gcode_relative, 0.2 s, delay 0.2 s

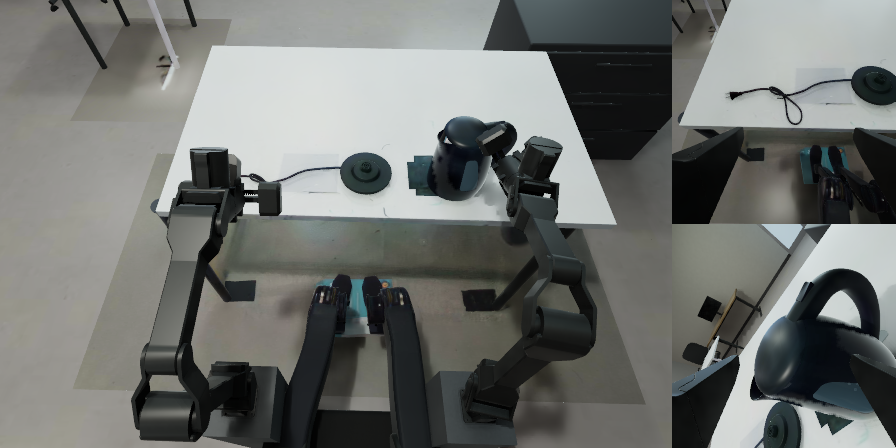R 516 -307 228, 95 6 -32, -22 -59 -78, 86. L 356 249 265, 75 0 -66, 0 -100 0, 86. Camera -119 40 900, 53 2 -85, 2 -100 -1

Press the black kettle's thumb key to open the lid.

T1 G91 G1 X10.6 Y-16.2 Z-10.0 A8.7 B-3.2 C-1.7 S86.0
